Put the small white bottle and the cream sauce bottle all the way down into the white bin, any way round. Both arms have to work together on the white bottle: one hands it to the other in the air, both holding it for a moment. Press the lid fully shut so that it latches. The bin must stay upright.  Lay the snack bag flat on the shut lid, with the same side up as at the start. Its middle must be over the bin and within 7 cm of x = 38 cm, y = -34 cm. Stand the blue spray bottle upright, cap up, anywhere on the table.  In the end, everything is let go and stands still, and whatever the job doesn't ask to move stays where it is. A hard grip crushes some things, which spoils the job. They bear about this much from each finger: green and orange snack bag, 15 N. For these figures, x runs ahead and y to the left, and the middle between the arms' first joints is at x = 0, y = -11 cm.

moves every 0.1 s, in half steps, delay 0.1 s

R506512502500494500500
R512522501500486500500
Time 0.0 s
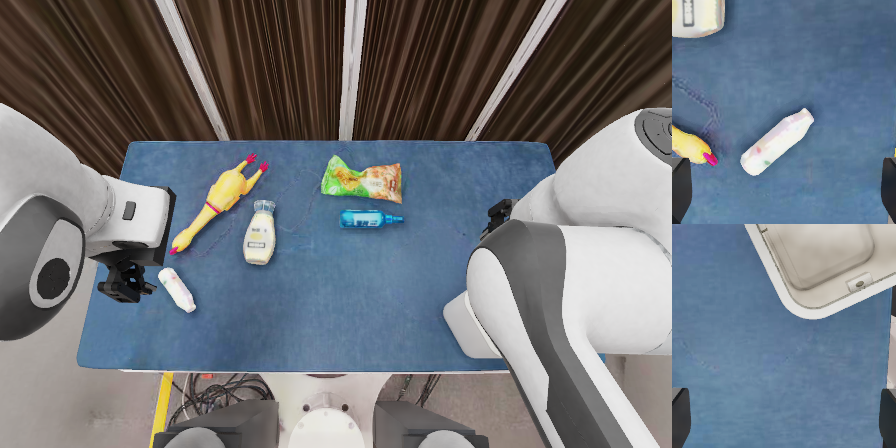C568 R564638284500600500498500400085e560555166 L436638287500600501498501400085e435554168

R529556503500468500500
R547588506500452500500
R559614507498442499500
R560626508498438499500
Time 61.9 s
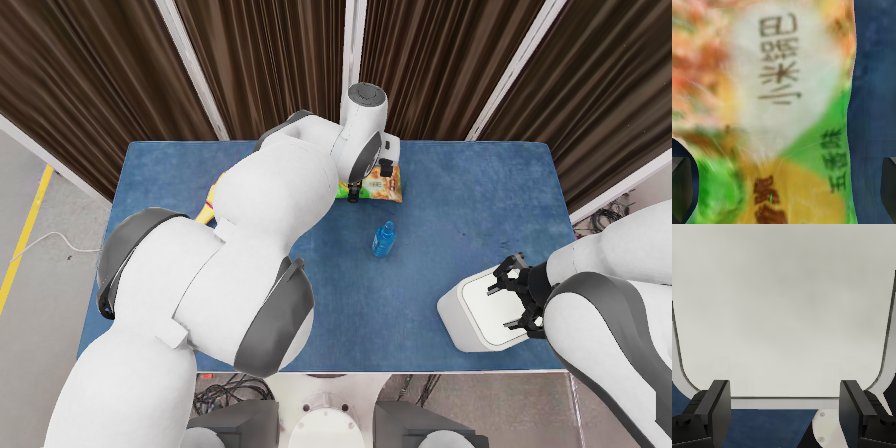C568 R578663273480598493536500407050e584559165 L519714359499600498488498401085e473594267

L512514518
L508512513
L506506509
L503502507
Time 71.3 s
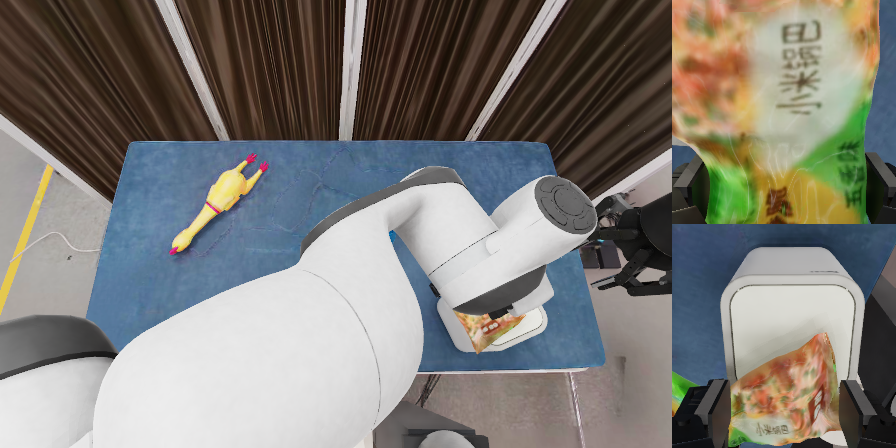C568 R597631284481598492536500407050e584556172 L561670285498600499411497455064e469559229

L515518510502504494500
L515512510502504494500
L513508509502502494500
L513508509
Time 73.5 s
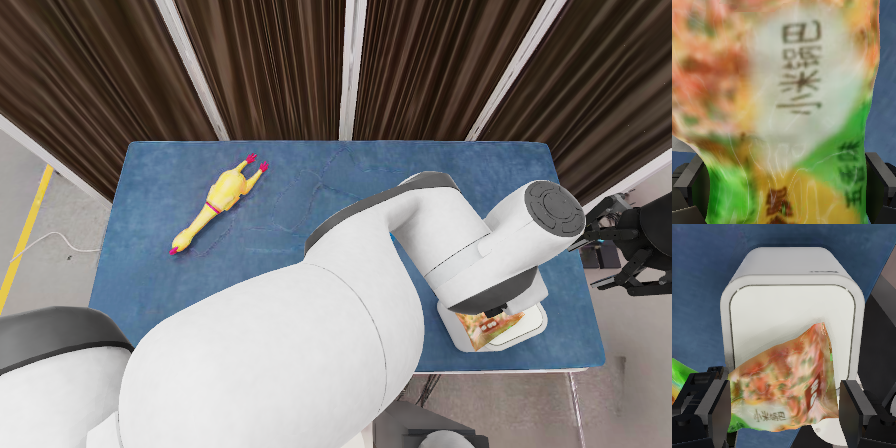C568 R597631284481598492536500407050e584556172 L563673287500600500410500457064e470560231

L501498498500500500521
L500498500500500500518
L500498500500500500509
hold
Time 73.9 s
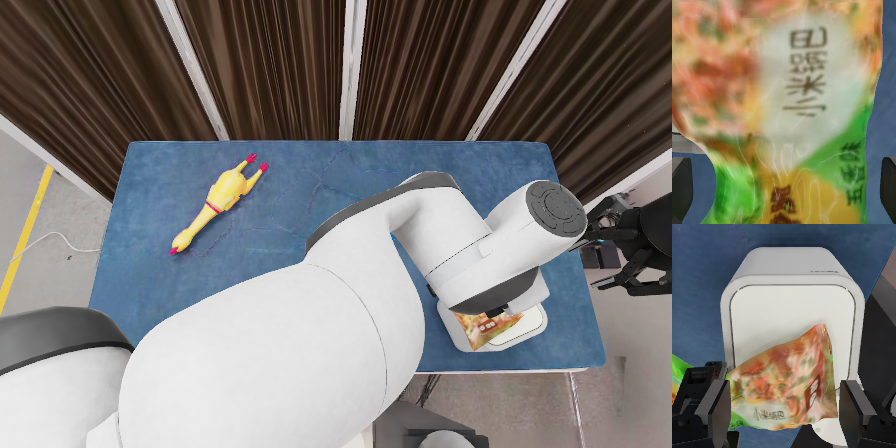C568 R597631284481598492536500407050e584556172 L563673287500600500410500457085e470560231

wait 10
L498488499
L498474499
L498446499
L497424498
L498400499
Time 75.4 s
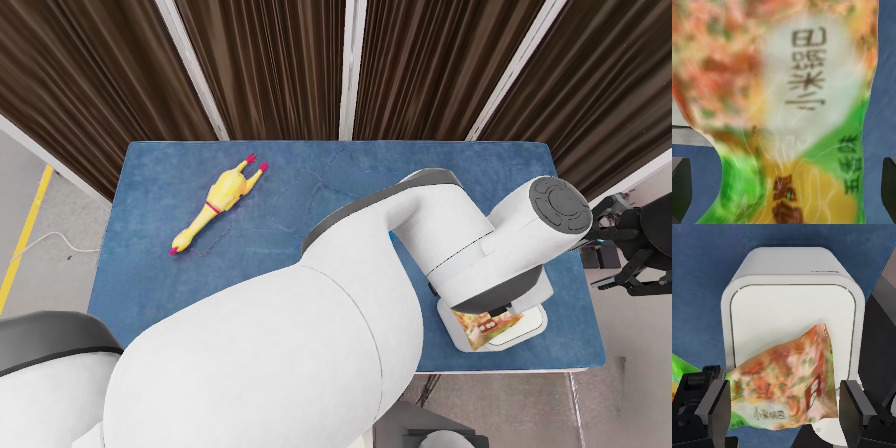C568 R597631284481598492536500407050e584556171 L563669287501600500410501457085e469559230

L498388499
L497406501
L497428501
L498462499
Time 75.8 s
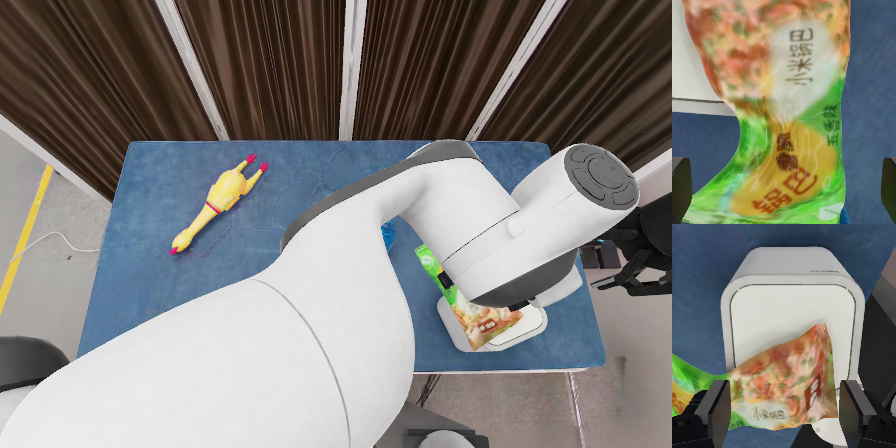C568 R597631284481598492536500407050e584556171 L563653287501600501410501457085e465556226

L498488499
hold
L500504500
L500504500
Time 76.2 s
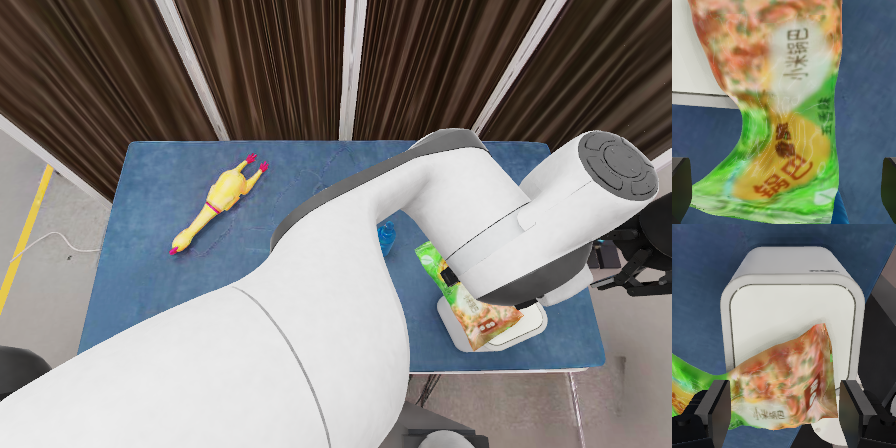C568 R597631284481598492536500407050e584556171 L563650287501600501410501457085e464555225

L502504501
L502504501
L503504502
L505502503
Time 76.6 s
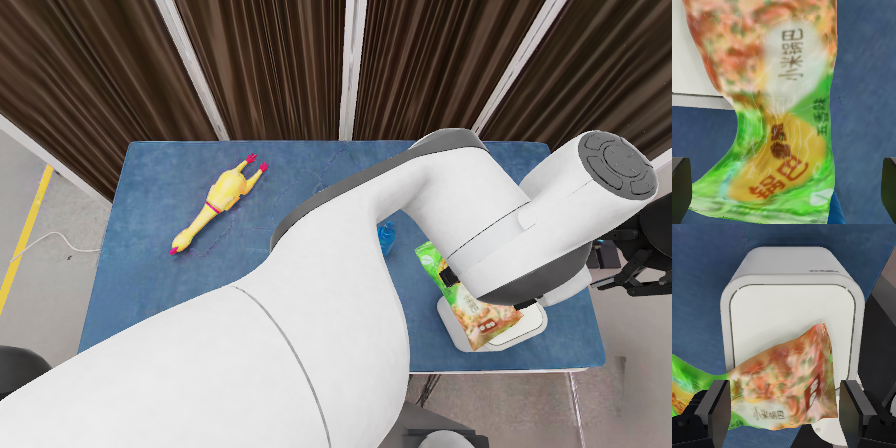C568 R597631283481598492536500407050e584556171 L562650286500600500410500457085e464555225

L505502503
L503500502
hold
hold
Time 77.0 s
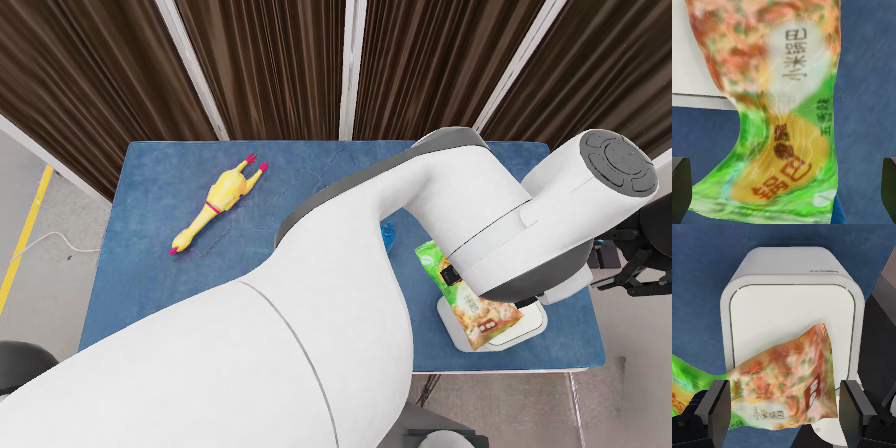C568 R597631283481598492536500407050e584556171 L563650287500600500410500457085e464555226

hold
hold
hold
hold
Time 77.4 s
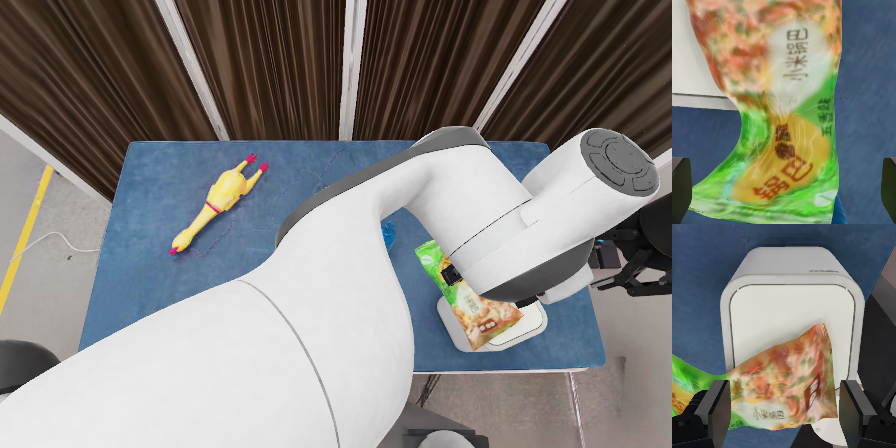C568 R597631283481598492536500407050e584556171 L563650287500600500410500457085e464555226

hold
hold
hold
hold
